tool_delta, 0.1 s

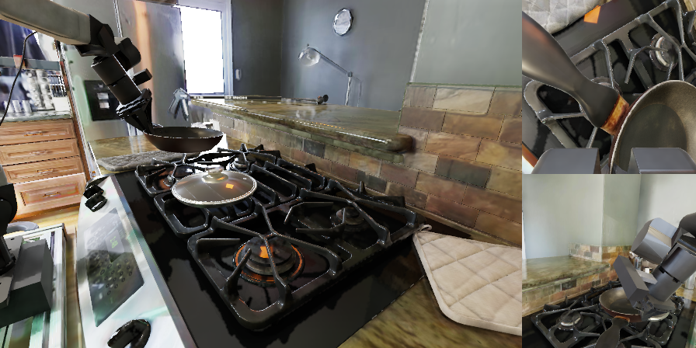R -290 154 686, 38 86 33, 92 -40 0, 3. Camera 307, 0 36 93, 100 -1 0

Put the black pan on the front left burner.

R541492488494510498497
